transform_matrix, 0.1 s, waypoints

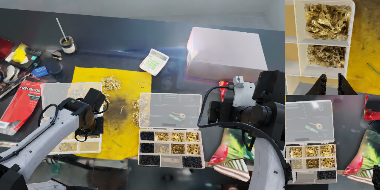R 272 -281 311, 45 -1 -89, -2 -100 0, 94. L 244 169 86, 6 5 -100, 17 -98 -4, 17. Camera 42 -37 800, 49 2 -87, 9 -100 2
right matrix: 0.893 -0.025 0.449 0.272 -0.023 -1.000 -0.010 -0.281 0.449 -0.002 -0.893 0.311; gripper: 0.094
left matrix: 0.983 0.173 0.059 0.244 0.170 -0.984 0.048 0.169 0.067 -0.037 -0.997 0.086; gripper: 0.017

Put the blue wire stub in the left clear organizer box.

right matrix: 0.893 -0.024 0.449 0.272 -0.023 -1.000 -0.009 -0.281 0.449 -0.002 -0.893 0.311
left matrix: 0.994 0.079 0.074 0.293 0.078 -0.997 0.016 0.137 0.075 -0.010 -0.997 0.095; gripper: 0.016
